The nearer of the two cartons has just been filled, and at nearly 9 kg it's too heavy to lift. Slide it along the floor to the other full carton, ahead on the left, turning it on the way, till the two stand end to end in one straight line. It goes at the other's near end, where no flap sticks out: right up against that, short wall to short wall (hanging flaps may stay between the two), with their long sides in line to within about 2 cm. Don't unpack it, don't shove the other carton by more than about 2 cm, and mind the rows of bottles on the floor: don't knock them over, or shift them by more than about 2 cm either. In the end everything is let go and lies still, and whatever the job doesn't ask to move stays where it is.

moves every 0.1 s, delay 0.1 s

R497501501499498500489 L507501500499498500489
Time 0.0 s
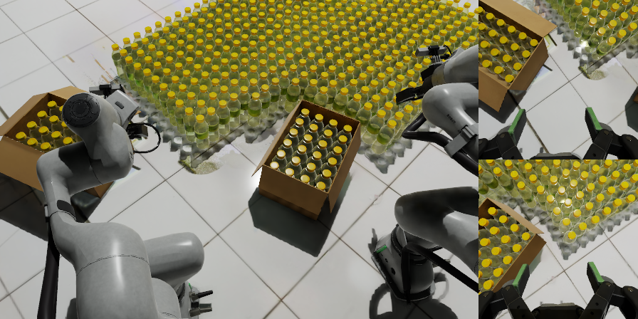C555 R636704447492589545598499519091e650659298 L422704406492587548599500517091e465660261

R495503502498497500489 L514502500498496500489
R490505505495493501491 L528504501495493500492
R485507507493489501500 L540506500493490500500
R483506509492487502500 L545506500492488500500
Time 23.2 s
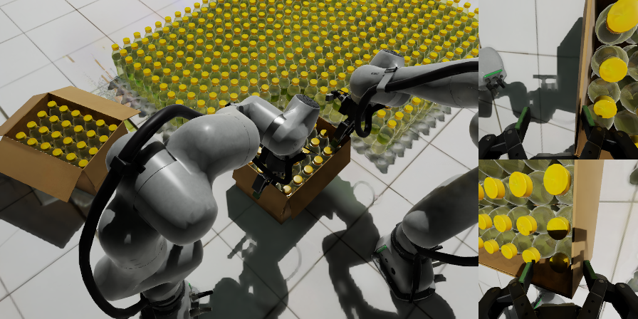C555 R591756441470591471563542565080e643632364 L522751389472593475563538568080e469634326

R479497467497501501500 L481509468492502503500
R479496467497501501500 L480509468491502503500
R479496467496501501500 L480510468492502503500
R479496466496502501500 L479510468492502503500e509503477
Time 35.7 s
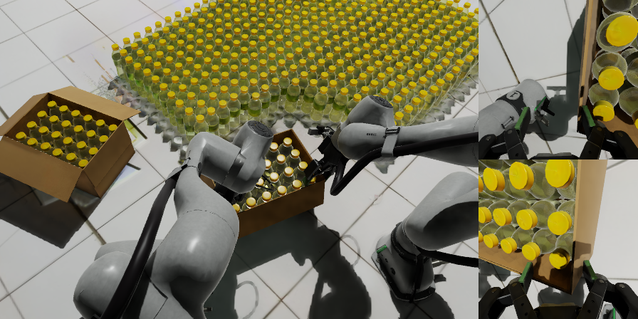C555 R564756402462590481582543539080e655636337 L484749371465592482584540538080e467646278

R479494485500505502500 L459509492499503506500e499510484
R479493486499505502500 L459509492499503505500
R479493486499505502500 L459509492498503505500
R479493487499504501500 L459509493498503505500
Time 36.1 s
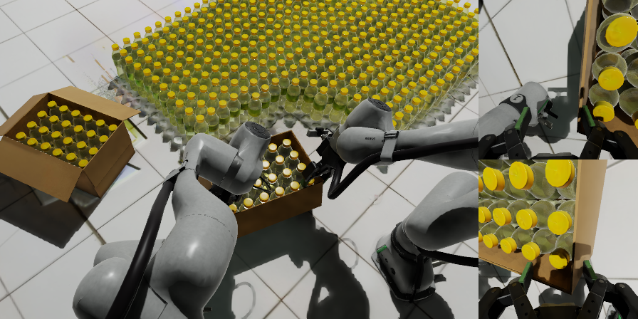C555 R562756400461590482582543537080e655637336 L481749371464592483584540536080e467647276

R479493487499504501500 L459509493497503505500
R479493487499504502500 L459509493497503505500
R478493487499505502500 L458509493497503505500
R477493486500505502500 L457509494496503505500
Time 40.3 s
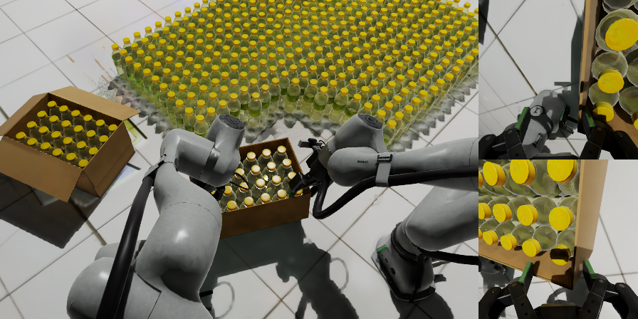C555 R551755390460591487587542526080e654638331 L467748374465591479590539520080e466646278

R474492492500506503500 L456508499496504505500e509502501
R474492492500506503500 L456508499497504505500
R474492492500505503500e489499498 L456508499497504505500
R474493493500505502500e488499498 L456508499497504505500
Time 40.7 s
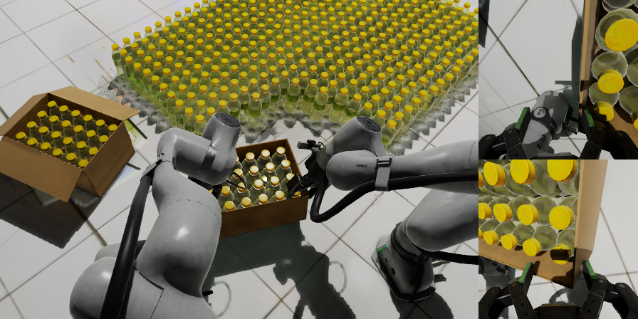C555 R549755388460591488587542525080e654638331 L465748375465591478591539517080e467645279

R474493493499506502500 L456508499497504505500
R475493494499506502500 L457508499497504505500
R475493495499506502500 L457508499497504505500
R475493495499506502500 L457508499497504505500
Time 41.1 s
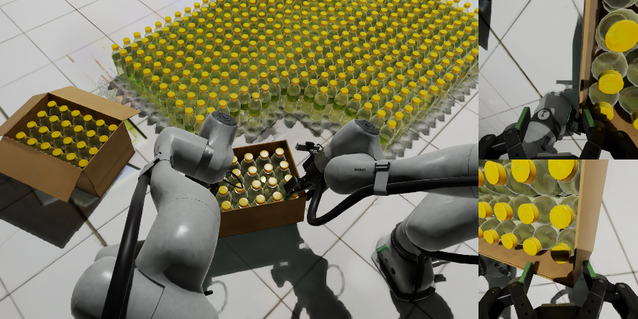C555 R547755387459591489588542523080e653638330 L462748376465591478591539515080e468645279

R475493495500506502500 L457508500497504505500
R474493496500506502500 L457509500497504505500
R474494496500506502500 L456509500497504505500
R474494496500506502500 L456509500497504505500
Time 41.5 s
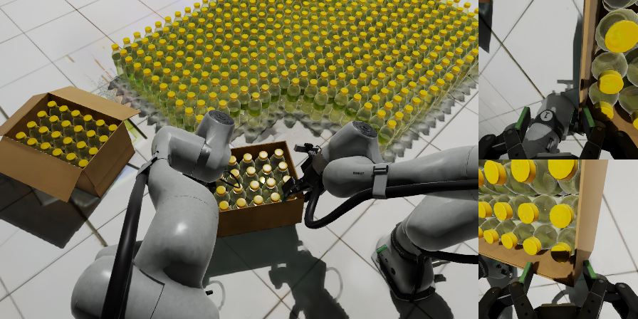C555 R546754385459591490588542521080e653638330 L461748377465591478591539513080e468645280

R474494496499506503500 L456509500497504505500
R474494496499506503500 L456509501497505506500
R474494496499506503500e484497501 L456509501497505506500
R473494496500506502500e483497501 L456509501497505505500
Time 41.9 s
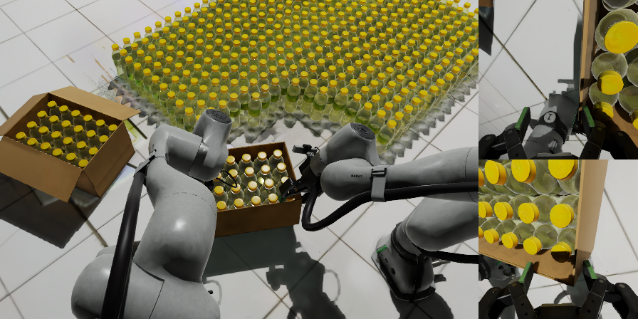C555 R544754384459591491589542519080e652638330 L458748378464591478592539510080e468644281

R473494496500506502500 L456509501497504505500
R473494497500506502500 L456509500497504505500
R474494498499506502500 L457509501498504505500
R474494498499507503500 L457509501498504505500
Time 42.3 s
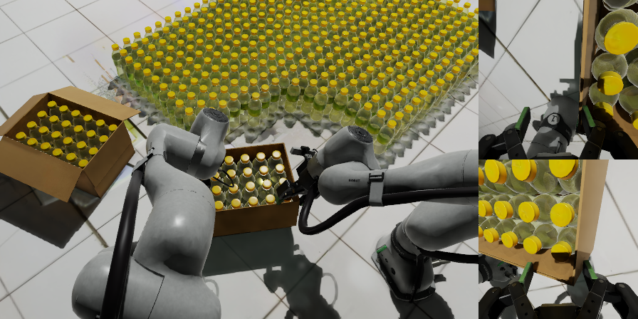C555 R542754383459591492589542517080e650638329 L456748379463590478592539507080e468644282

R474494499499507503500 L457509501498504505500
R473494498500507503500 L456509501498505505500
R473494498500506502500 L456509501498505505500
R473494498500506502500 L456509501498505505500
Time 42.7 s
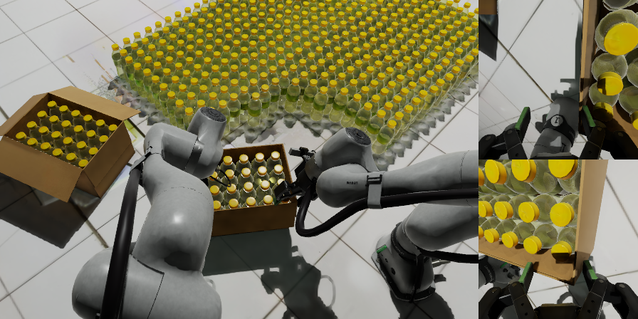C555 R540754382459591493590542515080e649638329 L454748380463590478592539505080e468643283

R474495499500506502500 L457509501498504505500
R474495499500506502500 L457509501498504505500
R474495499500507502500 L457509501498504505500
R500500500500500500500 L500500500500500500500
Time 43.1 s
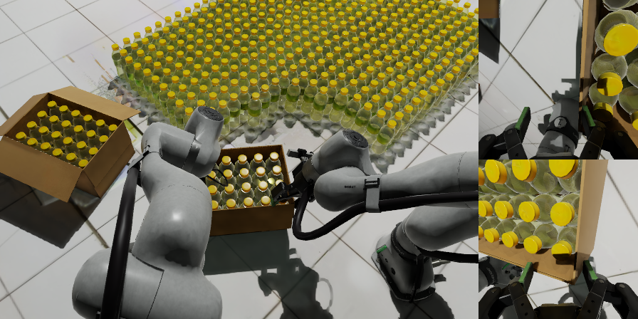C555 R538754381459591494590542513080e649638329 L452748380463590478592539504080e469643283

R500500500500500500500
hold
hold
hold
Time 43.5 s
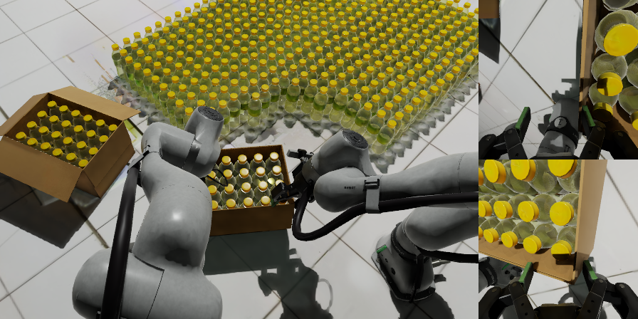C555 R538754381459591494590541513080e648638329 L452748380463590478592539504080e469643284

R501501512 L503500506501500501500
R503503524500501501500 L505501513502500502500
R503503524500502502500 L505506513503501503500
R502503521499503502500 L504513512504501503500
R500503513500503502500 L501516509504501503500
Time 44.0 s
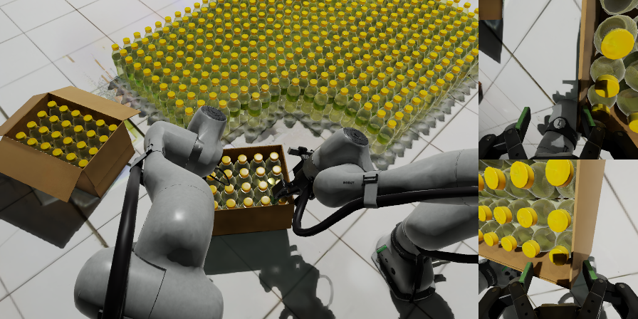C555 R539755384458591493590542513080e647637330 L454748382460590480591541505080e469643284

R498503508500503502500 L499516506504501503500
R494500506501502502500 L494512503502502502500
R491498505502502502500 L490508502
R487495504502502502500 L485507502
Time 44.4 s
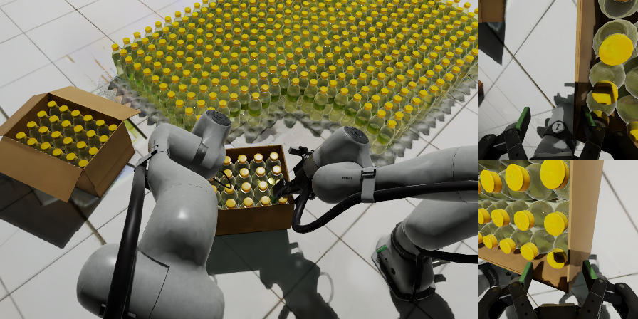C555 R538755384458590492589543512080e647637331 L453750382458589481590544506080e470643285

R483493503502502502500 L481506502
R480492502502502501500 L477506501
R477491502502503501500 L470507500
R473490500502503501500 L465507500
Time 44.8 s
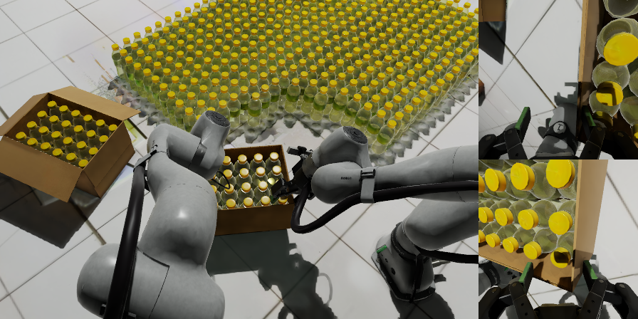C555 R538755384458590492589543512080e646637331 L452750382458589481590543506080e470643285

R468489499502504501500 L460506500501502500500
R467489499501504502500e482498503 L459506500501503501500
R467489499501504502500e482498504 L459506500501503503500
R468489500500505503500 L460505500501504504500
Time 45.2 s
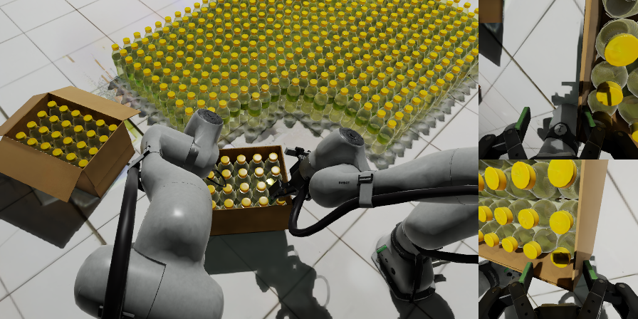C555 R536755383459591494590541512080e645637331 L450751383462590481591540505080e469643285

R469489500500505503500 L460505500500504504500
R469489500500505503500 L460505500500504504500
R468489500500505503500 L460505500500504504500
R468489500500505503500 L460505500500504504500
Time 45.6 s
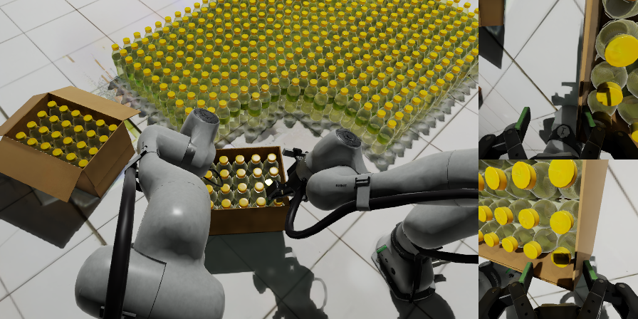C555 R534754382459591494591541510080e643637331 L448751384462591482592540504080e470642285

R468489501501505503500 L460505500500504505500
R469490501501505503500 L460505500500504505500
R469490501501505504500 L461505499500504505500
R469490502501505504500 L461505499500504504500
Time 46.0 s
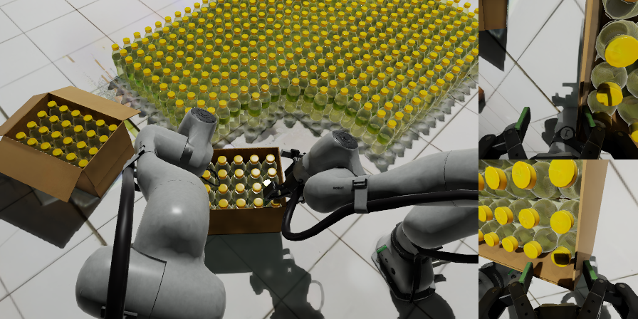C555 R531754381459591495591541508080e642637331 L446750385461590483592540502080e470642286

R469490502501505503500 L461506499500504504500
R469490502501505503500 L460506500500504504500
R469490502501505503500 L460505500500504504500
R469490502501505504500 L460505500500504504500
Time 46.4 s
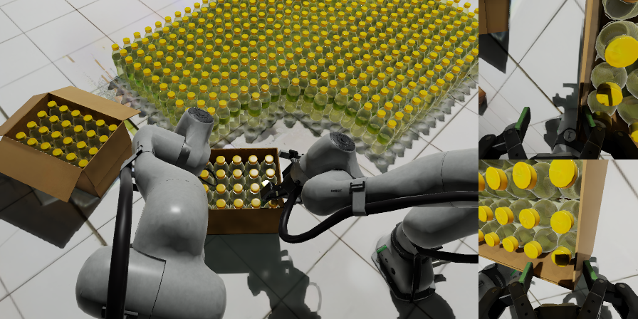C555 R529754380459591496591541507080e641636331 L444750386461591484592540501080e470642286

R469491502501505504500 L460506499500504504500
R469491502500504503500 L460506499500504504500
R469491502500504503500 L461506499500504505500
R469491503500505503500 L461506499500504505500
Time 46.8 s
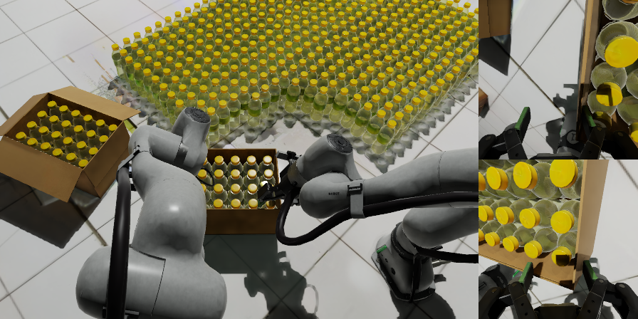C555 R527754380459591496591541505080e639636332 L442750386461591485592540499080e470642286

R469491503501505503500 L461506499500504505500
R469491503501505504500 L461506499499504504500
R469491503501505504500 L460506499499504504500e501498505
R469491503501505504500 L460506499500504504500
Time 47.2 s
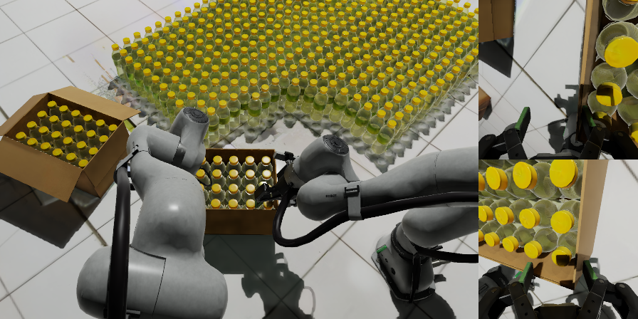C555 R525754379459591497591541503080e637636333 L440750388460590486591540498080e470642287

R469491503501505504500 L461506499500504504500
R470491503501505503500 L462506499500504504500
R471491504501505503500 L462506499499504504500
R471491504500505504500 L462506499499504504500
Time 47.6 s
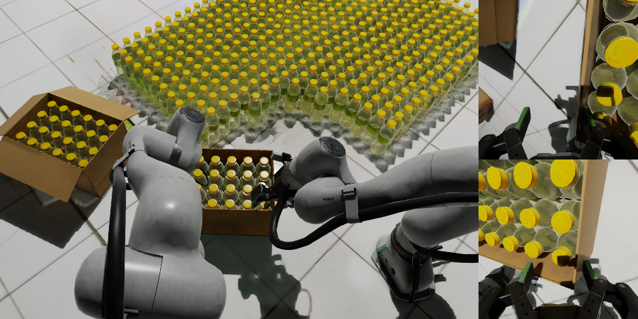C555 R523754378459591498591541502080e636636334 L438750388459590487591541496080e470642287

R471491504500504504500 L462506499499504504500
R470491504500504504500 L462506500500504504500
R470491504501505504500 L461506500500504504500
R470491504501505504500 L461507500500504503500
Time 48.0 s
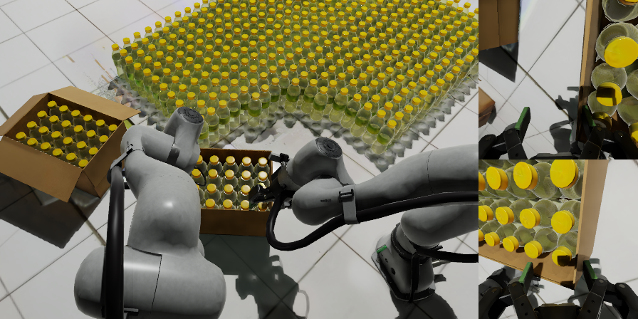C555 R521754378459591499591541501080e635636334 L436750389459590488591541495080e470642287

R470491504501505504500 L461507500500503503500
R470491504500505504500 L461507499500503503500
R470491504500504505500 L462507499500503504500
R471491504500504505500 L462506500500504504500
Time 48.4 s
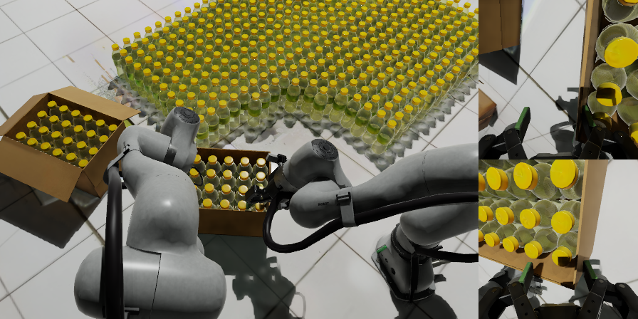C555 R518754377460591500591540499080e633635335 L434750390459591490591540494080e470641288

R471491504499503505500 L462506500500504504500
R471491504499503504500 L462506500500504503500
R471491504499503504500 L462507499500504503500
R470491504498503504500 L462507500500503503500
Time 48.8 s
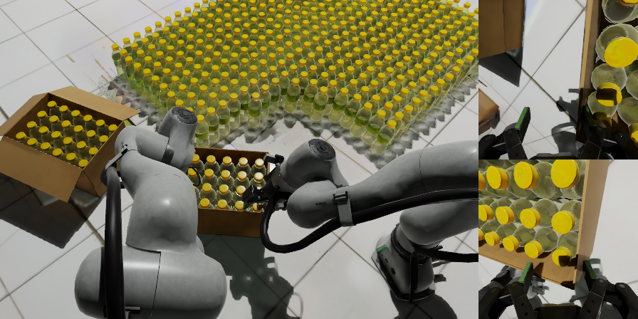C555 R516754377459591499591541498080e632635337 L432750391459591491591541492080e470641288

R470491504498502504500 L462506499500503504500e499496508
R500500500500500500500 L500500500500500500500
L500500500
L505500497
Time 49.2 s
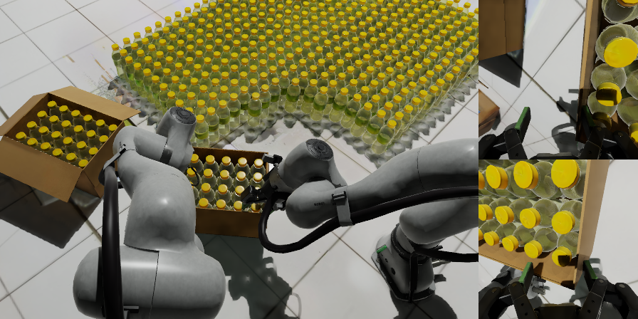C555 R516754377460592499592540498080e631635337 L432750392459591491591541492080e469641288

L505500497
R500499502 L505500498
R500499502 L504500498e502502497
R500499502 L503500499e503502497
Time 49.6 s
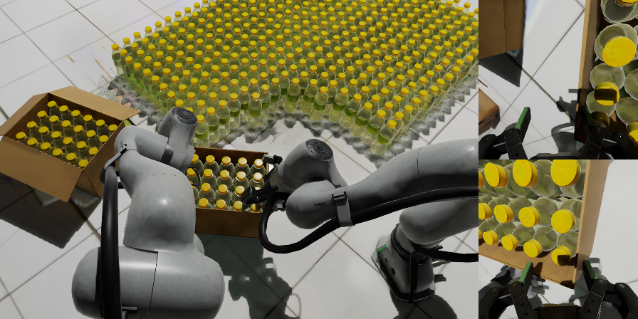C555 R516754376460592498592540498080e631635337 L433750391458591491591541492080e469641288

R500499502 L502500499
R500499502 L502500498
R500499502 L502500498
R500499502 L502501498
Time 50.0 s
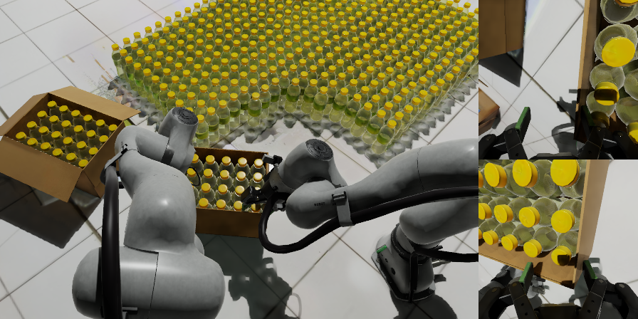C555 R516754376460592498592540498080e631635338 L433750391458590491591541492080e469641288

R504501514501502501500 L503503499500501500500
R509503526501503502500 L503505500500502500500
R509503537502504502500 L503505500500503501500
R507503542503504503500 L502505500500503501500
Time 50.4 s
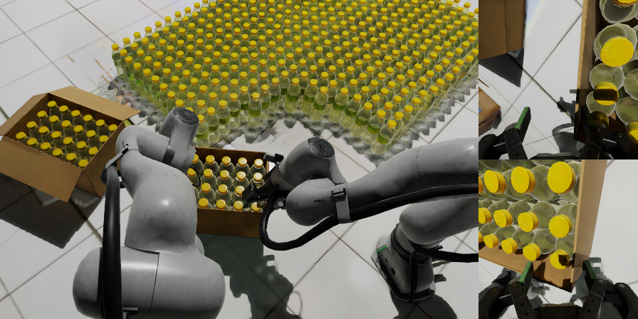C555 R518754381459591499591541497080e631635338 L433750391457590492590542491080e469641288

R503502530502504503500 L501504499500504501500
R500502517502504503500 L500503499501504501500
R497504507501503502500 L500505499501504501500
R496505502 L500506499501503501500
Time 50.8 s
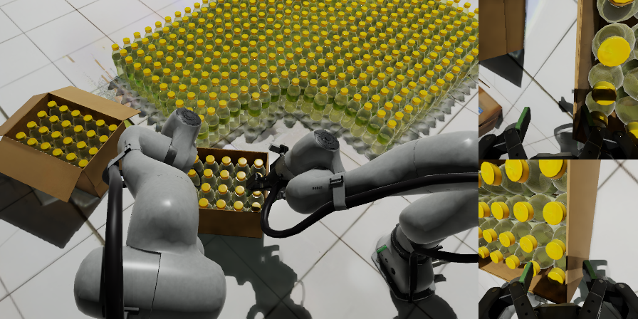C555 R519754388457590502590543494080e630634340 L433750391456590492590543490080e470641288

R492503499 L498505500501503501500
R489501497 L497504500501503500500
R484497498 L491503500501503500500
R479494499 L486502500501503500500
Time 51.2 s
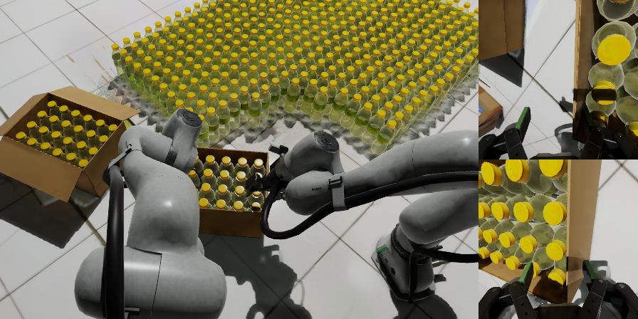C555 R518754387456590503590544495080e630634340 L433750391456589492589543490080e470642287

R476492502 L482502500501503500500
R475492502 L481503500501503499500
R471490502 L477502501502503499500
R467488502499503502500 L472502501502503499500
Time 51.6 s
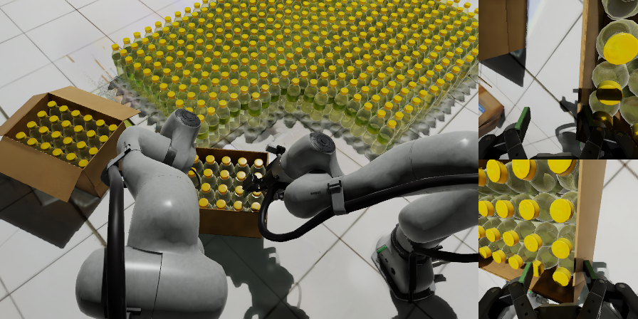C555 R516754387458591504591542495080e629635340 L432750391456589491589543489080e470642287

R465488501499503503500 L471502502502504500500
R464488501498503504500 L470502502502504501500e500500500
R464487501498502505500 L470502502502504502500e500500500
R464487500498502505500 L470501502502504502500
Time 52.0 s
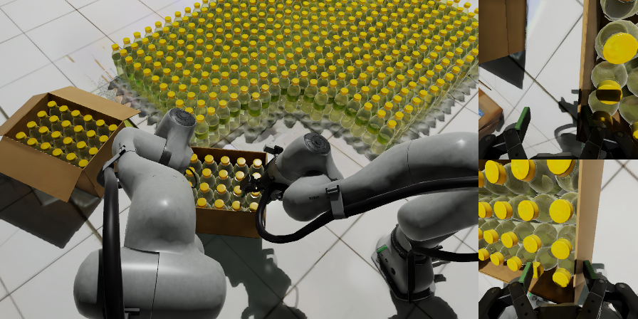C555 R515754387460592506591540493080e627635340 L430750392458590493590542489080e469641288

R464487500497502505500 L470501502502504502500
R464487500497502505500 L470502502502504502500
R464487500497501506500 L470502502502504503500
R464487500497501506500 L470502503502504503500
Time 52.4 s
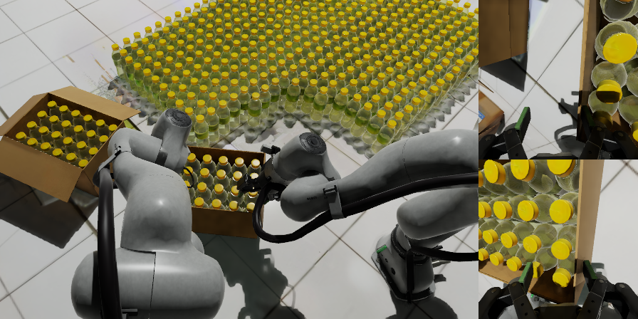C555 R513754387461592505592540493080e626635342 L428750393458590495590541488080e469641288

R464487499496501506500 L470502503502504503500
R463487499496501506500 L470502503502504502500
R500500500500500500500 L500500500500500500500
hold
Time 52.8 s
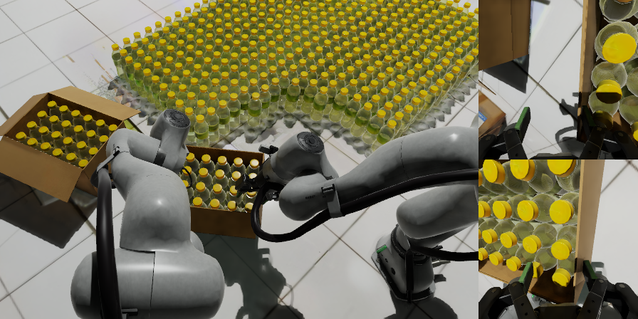C555 R512754387461592505592539492080e625635343 L427750393458590496590542487080e469641288

R505500501
R505500500
R504499500
R503498500
